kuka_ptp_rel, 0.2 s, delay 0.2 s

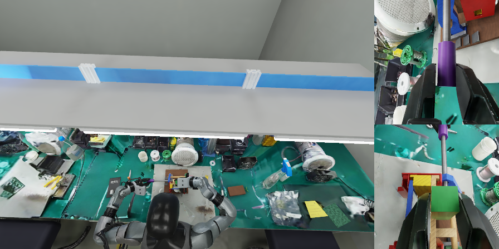R joints -57 -56 29 -28 30 32 52, 262 -2 184, 14 82 -56, 94 8 34, 21. L joints -1 67 10 -11 -9 -22 -47, 272 175 135, 56 -67 -48, -70 -7 -71, 18. Camera -48 -66 1090, 64 3 -76, 7 -100 2

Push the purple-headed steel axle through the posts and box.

R: PTP_REL {A1 -0.20, A2 -0.06, A3 -0.03, A4 -0.21, A5 0.15, A6 0.42, A7 -0.01}
R: GRIP(0.0)
L: PTP_REL {A1 -1.60, A2 1.60, A3 -1.74, A4 -3.26, A5 -2.37, A6 6.28, A7 -1.58}
L: GRIP(0.0)
